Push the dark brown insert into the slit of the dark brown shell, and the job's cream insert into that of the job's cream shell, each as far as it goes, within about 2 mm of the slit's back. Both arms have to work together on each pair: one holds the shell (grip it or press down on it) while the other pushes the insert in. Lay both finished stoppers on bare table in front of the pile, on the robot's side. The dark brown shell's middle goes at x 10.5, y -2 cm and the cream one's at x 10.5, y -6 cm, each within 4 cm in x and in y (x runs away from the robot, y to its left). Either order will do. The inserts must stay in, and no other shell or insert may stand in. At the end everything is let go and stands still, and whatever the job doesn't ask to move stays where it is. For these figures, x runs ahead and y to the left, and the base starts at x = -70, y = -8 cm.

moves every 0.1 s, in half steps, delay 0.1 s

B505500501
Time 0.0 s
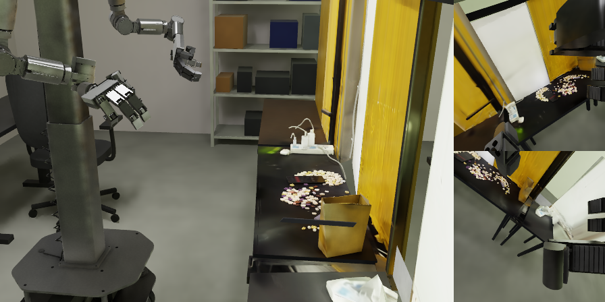C520 R433595593570571509495493600124e332556612 L469594798587544521519509402129e381552826 E500554

L498502496 B510501500
L498502496 B515501500
B518501500
B520501500
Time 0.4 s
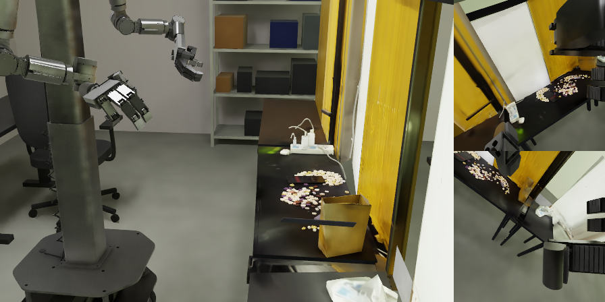C520 R434595593570571509495493600122e334556612 L471594798587544521519509402129e383552826 E500554

L498502498 B520501500
B520502500
B520502500
B520502500
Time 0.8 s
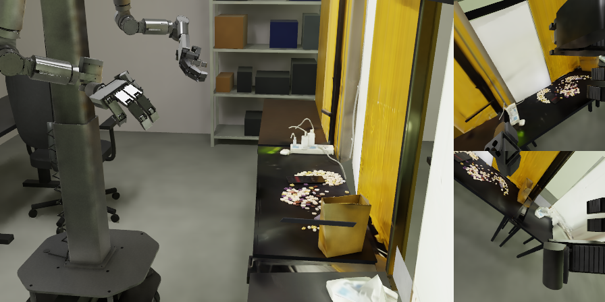C520 R440594592570571509495493600122e339556611 L476594798587544521519509402129e388552825 E500554

B520502500
B520502500
B520502500
B520502500
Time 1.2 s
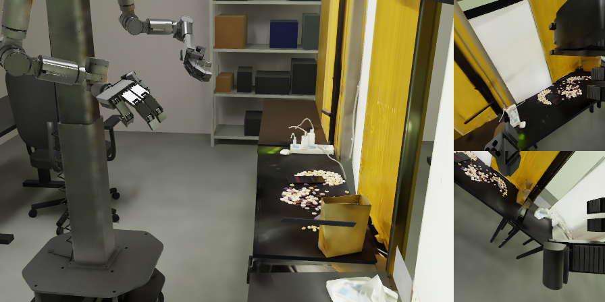C520 R444594592570571509495493600122e344556611 L481594797587544521519509402129e393552825 E500554

B520502500
B520502500
B520502500
B520502500
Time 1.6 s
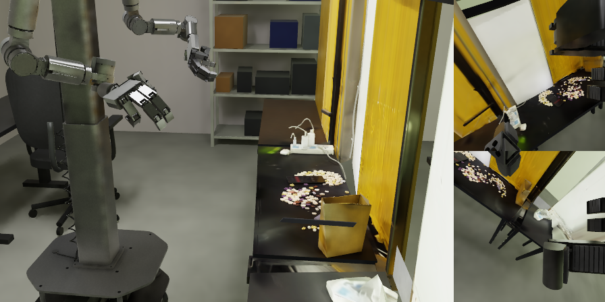C520 R450594591570571509495493600122e349556610 L486594797587544521519509402129e398552825 E500554

B520502500
B520502500
B520502500
B520502500
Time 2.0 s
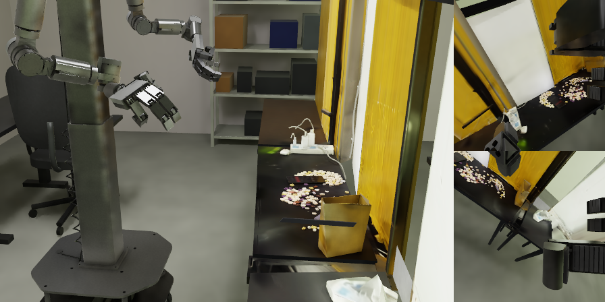C520 R455594591570571509495493600122e354556610 L491594796587544521519509402129e403552824 E500554

B520501500
B520501500
B520502500
B520502500
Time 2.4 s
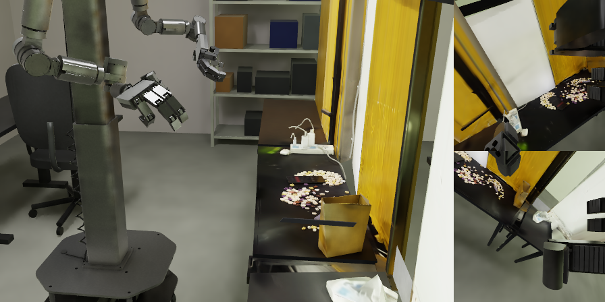C520 R460594591570571509495493600122e359556609 L496594796587544521519509402129e408552824 E500554

B520502500
B520502500
B520502500
B520502500
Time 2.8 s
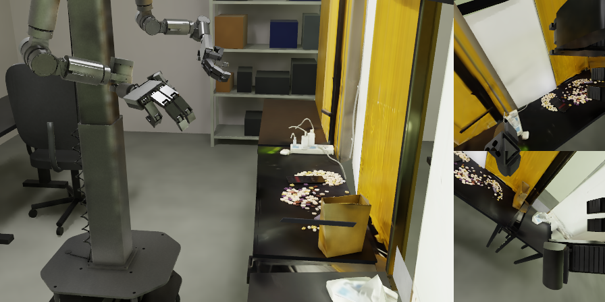C520 R465594590570571509495493600122e364556609 L501594796587544521519509402129e413552823 E500554

B520502500
B520502500
B520502500
B520502500
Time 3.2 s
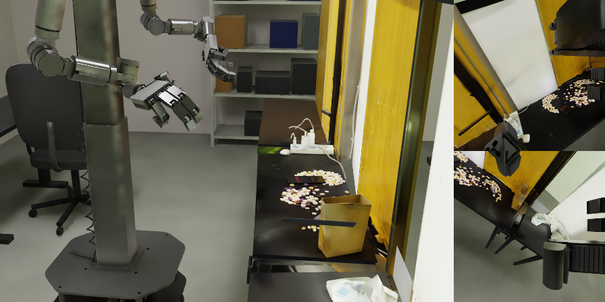C520 R469594590570571509495493600122e369556608 L506594795587544521519509402129e418552823 E500554

B520502500
B520502500
B520501500
B520501500
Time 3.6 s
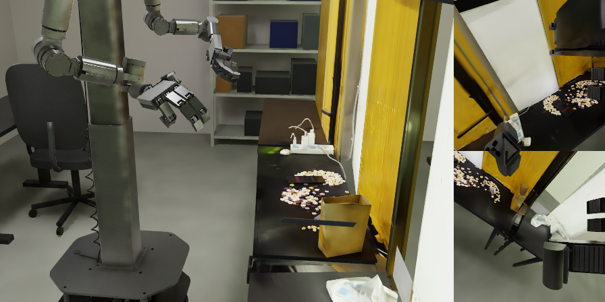C520 R475594589570571509495493600122e374556608 L511594795587544521519509402129e423552822 E500554

B520502500
B520502500
B521502500
B521502500
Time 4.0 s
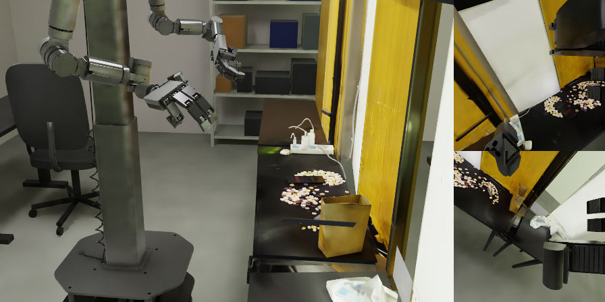C520 R479594589570571509495493600122e379556607 L516594794587544521519509402129e428552822 E500554

B521502500
B520502500
B520502500
B520502500
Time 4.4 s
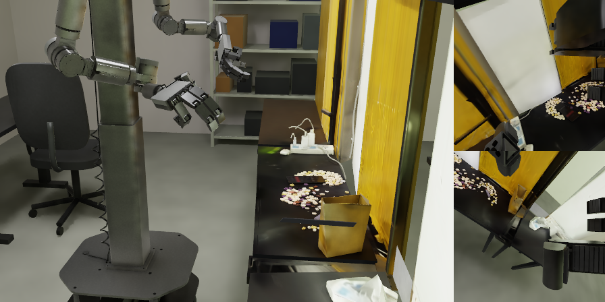C520 R485594588570571509495493600122e384556607 L521594794587544521519509402129e434552822 E500554

B520502500
B520502500
B520502500
B520502500
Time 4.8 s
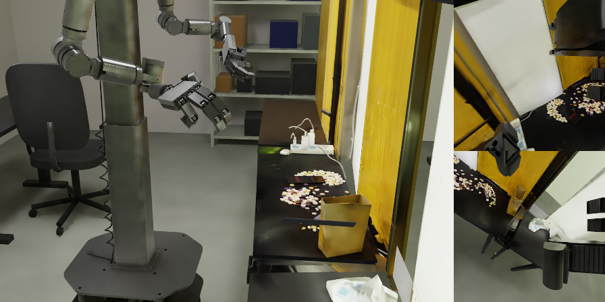C520 R490594588570571509495493600122e389556607 L526594793587544521519509402129e438552821 E500554

B520502500
B520501500
B520501500
B520502500
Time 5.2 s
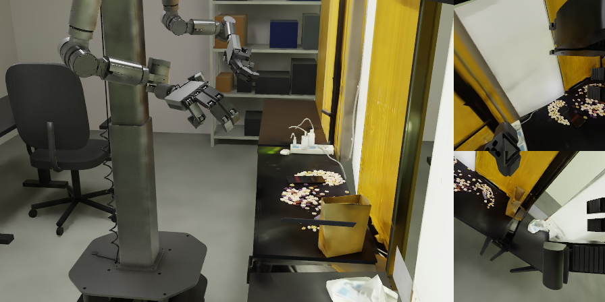C520 R495594587570571509495493600122e394556606 L531594793587544521519509402129e444552821 E500554

B520502500
B520502500
B520502500
B520502500
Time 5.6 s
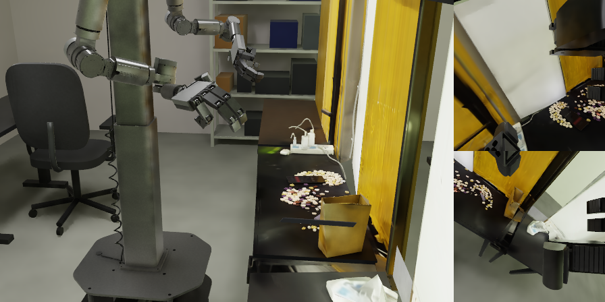C520 R500594587570571509495493600122e399556606 L536594793587544521519509402129e448552820 E500554

B520502500
B520502500
B520502500
B520502500
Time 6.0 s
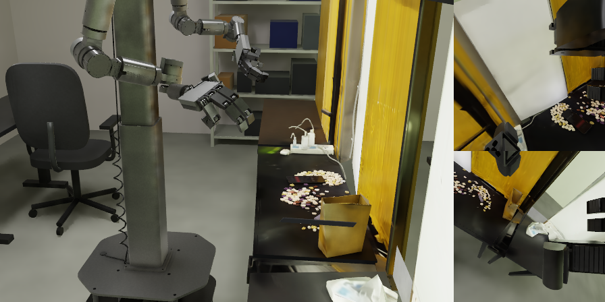C520 R505594587570571509495493600122e404556605 L541594792587544521519509402129e454552820 E500554

B520502500
B520502500
B520502500
B520502500
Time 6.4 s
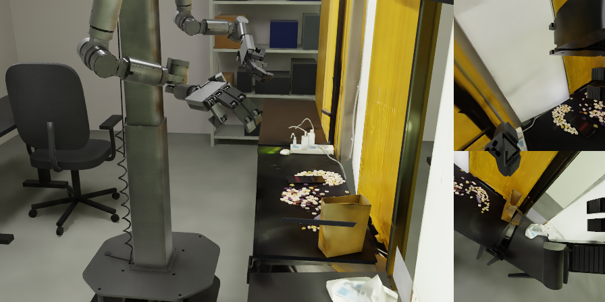C520 R510594586570571509495493600122e409556605 L546594792587544521519509402129e458552819 E500554

B520502500
B520501500
B520501500
B520502500
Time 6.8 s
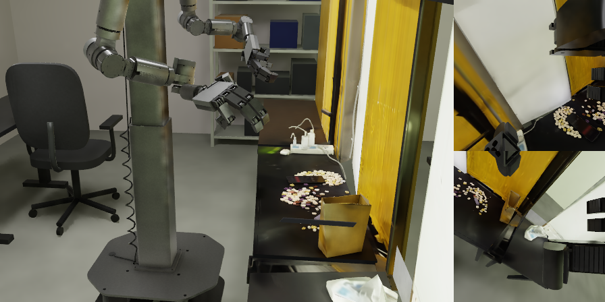C520 R515594586570571509495493600122e414556604 L551594791587544521519509402129e464552819 E500554

B520502500
B520502500
B520502500
B521502500
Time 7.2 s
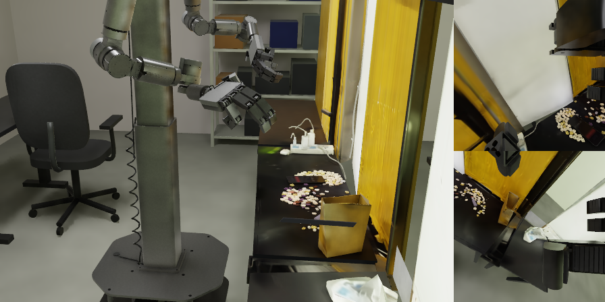C520 R520594585570571509495493600122e419556604 L556594791587544521519509402129e469552818 E500554

B521502500
B520502500
B520502500
B520502500
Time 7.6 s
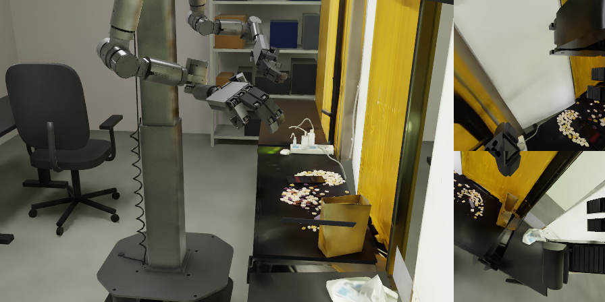C520 R525594585570571509495493600122e424556604 L561594790587544521519509402129e474552818 E500554

B520502500
B520502500
B520502500
B520502500
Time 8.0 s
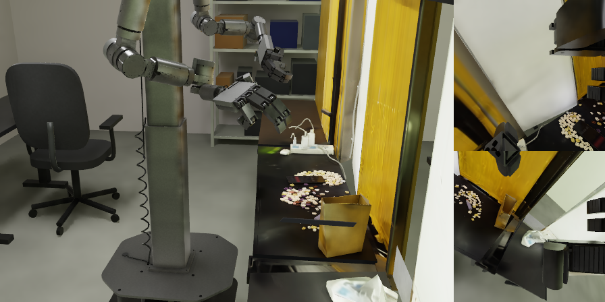C520 R530594584570571509495493600122e429556603 L566594790587544521519509402129e479552818 E500554

B520501500
B520501500
B520502500
B520502500
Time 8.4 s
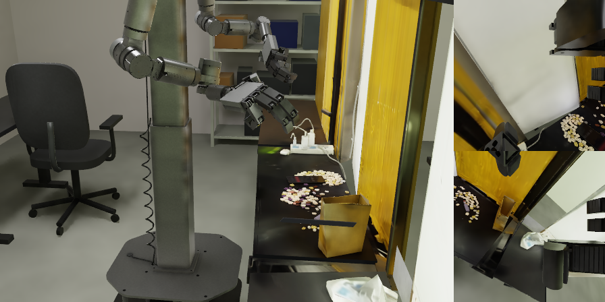C520 R535594584570571509495493600122e434556603 L571594789587544521519509402129e483552817 E500554

B520502500
B520502500
B520502500
B520502500
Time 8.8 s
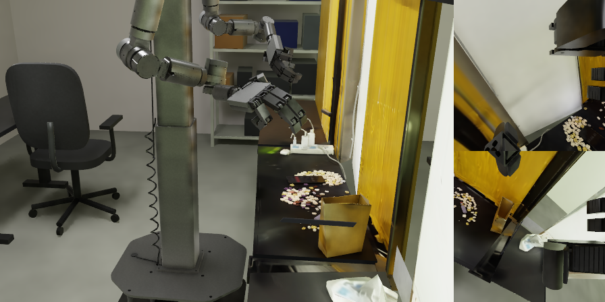C520 R540594584570571509495493600122e439556602 L576594789587544521519509402129e489552817 E500554

B516501500
B511501500
B506501500
hold
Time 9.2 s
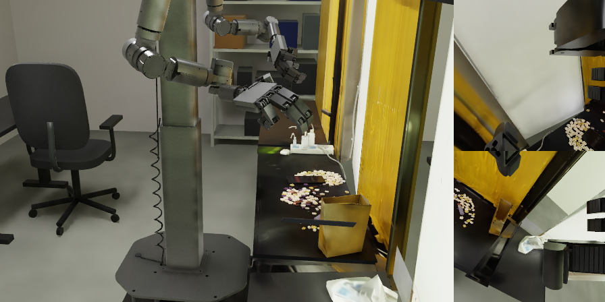C520 R544594583570571509495493600122e443556602 L580594789587544521519509402129e492552816 E500554

hold
hold
R501500504 L500500498498498502495
R501500508500496502500 L499500494498498502495
R503496526499486504500 L498498482495494509500
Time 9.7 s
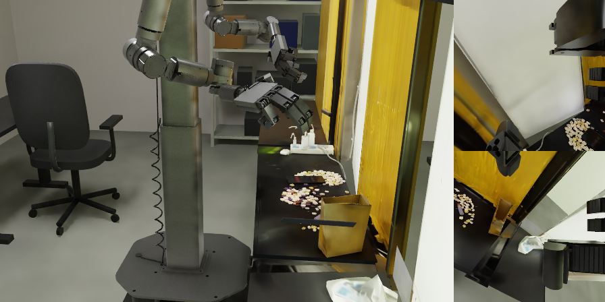C520 R544594583570571509494493600122e443556601 L580594788587545521520509402122e492552816 E500554

R505492542499478506500 L494498472490488515500
R506488566497466510500 L495494458482482520500
R508484582496456513500 L493492448477478527500
R510484592496452513500 L490492441476476531500
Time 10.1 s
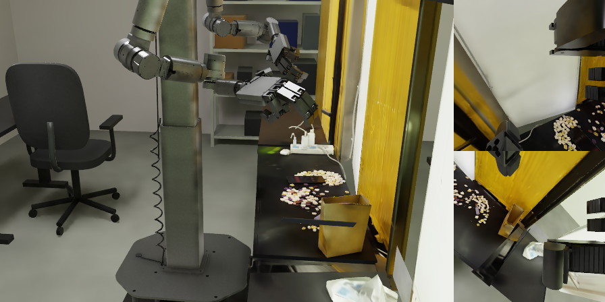C520 R546591597561576523471494596122e439555594 L578594780575561525531502405123e492552808 E500554

R510484595498450514500 L492492438476474531500
R510482597498450514500 L492490437476472531500
R510482597496450515500 L490490437474474532500
R512482597496450515500 L490492439474474532500
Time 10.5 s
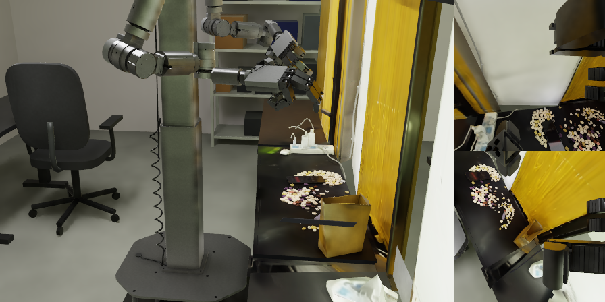C520 R548588615543582538443492582122e438553585 L576592769556579525547495412123e491552797 E500554

R512480595498450514500e524488465 L492492438476474531500
R512480595498450514500e530488470 L492492438476474533500
R512480597498450514500 L490492439474472534500
R512480597498450512500 L490492437474472532500
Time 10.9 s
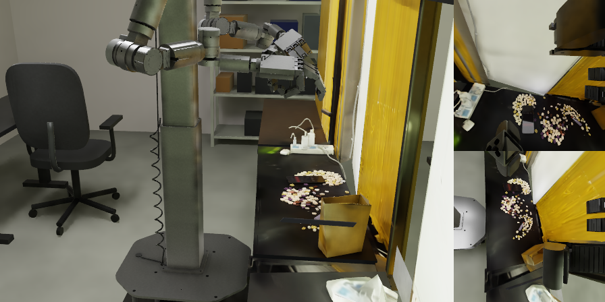C520 R550585635517587547418486556122e445550577 L575590756530594518565494424122e490549784 E500554

R512480597498450514500 L490492437476474531500
R513482587498454512500e583474483 L490492439476474533500
R512482577497456510500e576472492 L490492439476474533500
R507490556501460504500 L490492439474474534500
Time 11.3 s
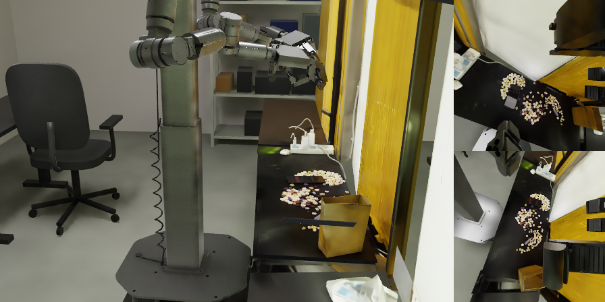C520 R553581657488589545405477520122e463543570 L572588741500600501581500441122e486543768 E500554

R506494531504466499500 L490492439474472532500
R502506504503470494500 L490492439476472531500
R503506490505472489500 L490492439476474533500
R502514482504476487500 L491492445478476531500e472480471
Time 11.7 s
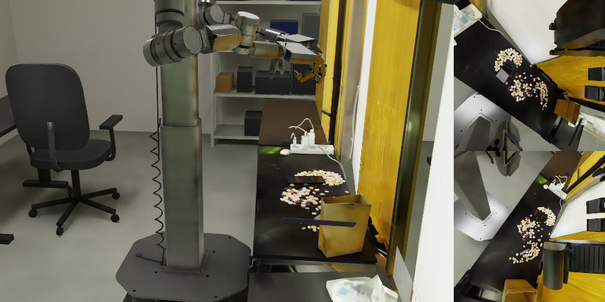C520 R554580661481587545402481496122e468540569 L570587728478596481590512458122e482537758 E500554

R501514480506478487500e453534528 L492494449479478527500e468490482
R498514484505480491500 L493498463484484520500
R499504492512484497500 L495496472488488516500
R501504492505490495500e484520532 L498498484493492509500e480508504
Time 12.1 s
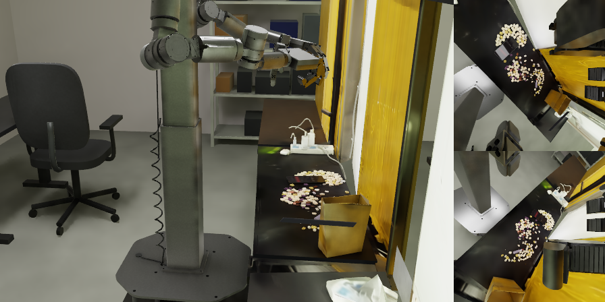C520 R554583657481587546402488483122e462544572 L569586721468589467592521467122e478534753 E500554

R501502496e487516524 L499500492497496504500e478522519
hold
hold
hold
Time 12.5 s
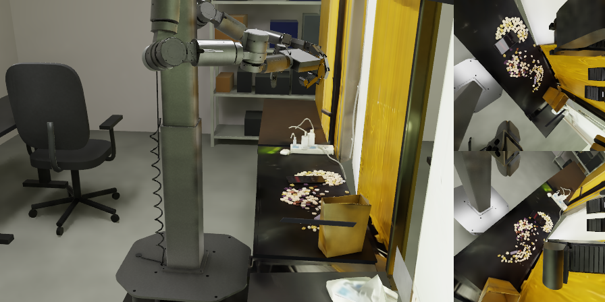C520 R555583656481586547403490480122e460547575 L569586719466587464592523468122e476535754 E500554

hold
R500514500e502514500 L500514500e500514500
R500530500e500528500 L500528500e500528500
R500536500e500536500 L500536500e500536500
R500536500e500536500 L500536500e500538500
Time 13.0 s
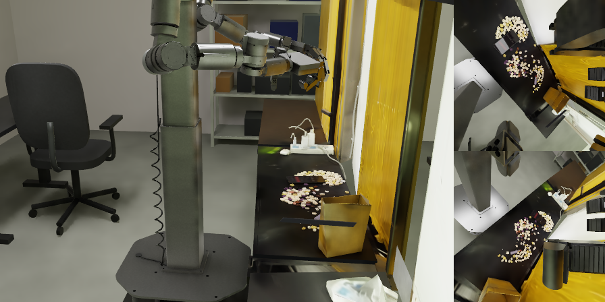C520 R555587656481586547403490480122e460551576 L569590719466587464592523468122e476539754 E500554

R500536500e500536500 L500536500e500536500
R500536500e500536500 L500536500e500536500
R500536500e500536500 L500536500e500536500
R500536500e500536500 L500536500e500536500
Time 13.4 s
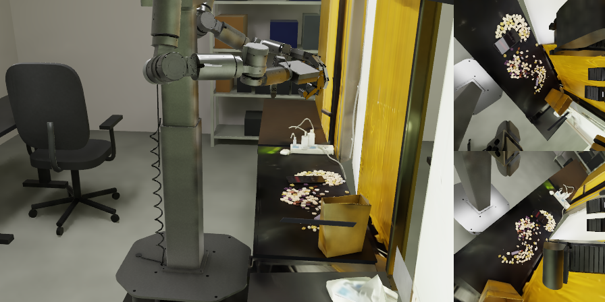C520 R555594656481586547403490480122e460558576 L569597719466587464592523469122e476546754 E500554

R500536500e500536502 L500536500e500536500
R500538500e500536500 L500536500e500538500
R500536500e502536500 L500536500e500538500
R500536500e500536500 L500536500e500536500
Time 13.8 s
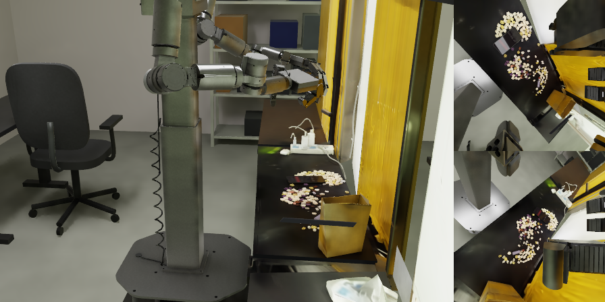C520 R555601656481586547403490480122e460565576 L569604719466587464592523469122e476553754 E500554

R500538500e500536502 L500536500e500536500
R500536500e500536500 L500536500e500536500
R500536500e500536500 L500536498e500536500
R500536500e500536500 L500536498e500538500
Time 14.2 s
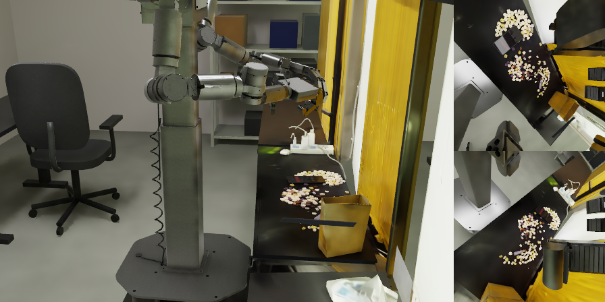C520 R555607656481587547403490480122e460571576 L569610719466587464592523469122e476559754 E500554

R500536500e500536500 L500536500e500538500
R500536500e500536500 L500538500e500536500
R500536498e500536500 L500536500e500536500
R500536500e500536500 L498536500e500536500
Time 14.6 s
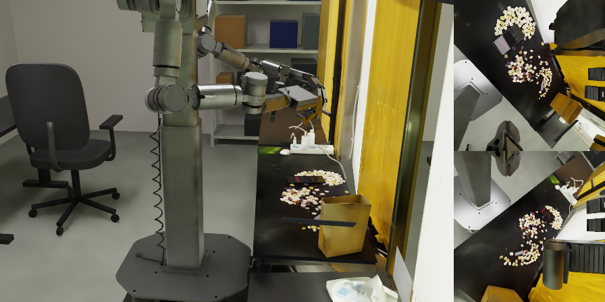C520 R555614656481586547403490480122e460578576 L569617719466587464592523468122e476566754 E500554

R500538500e502536500 L498536500e500536500
R500538500e502536500 L500536500e500536500
R500536500e500538502 L500536500e500538500
R500536500e500538502 L500536500e500536500
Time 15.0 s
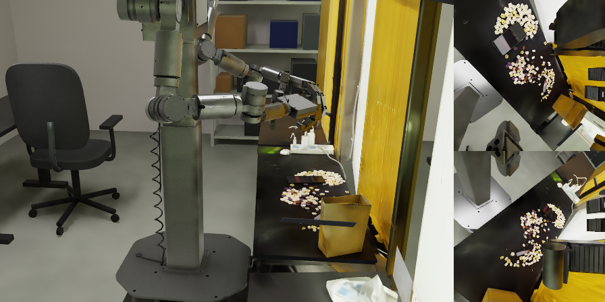C520 R555622656481586547403490480122e460586576 L569625719466587464592523469122e476574754 E500554

R500536500e502536500 L500536500e500536500
R500536500e502536500 L500536500e500536500
R500536500e502536500 L500536500e500536500
R500536500e500536502 L500536500e500536500
